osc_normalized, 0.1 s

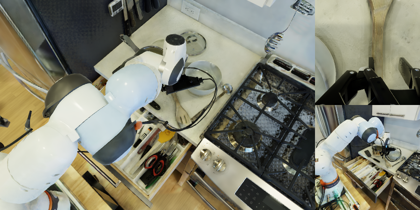R 695 11 35, 1 -1 -100, -87 50 -1, 42. Camera 232 -321 979, 34 31 -89, 68 -74 0

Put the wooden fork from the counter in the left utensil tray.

[-0.001, 0.000, -0.016, 0.005, -0.001, 0.002, 0.05]
